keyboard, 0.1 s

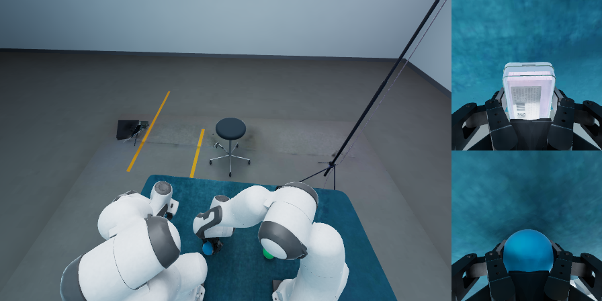R -84 1091 288, -22 88 -42, 78 -10 -62, 49. L -366 989 415, -35 94 2, -12 -2 -99, 54. Camera 1121, 0 74 67, 100 0 0

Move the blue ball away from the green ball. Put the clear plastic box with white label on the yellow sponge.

R> x40 L> x40
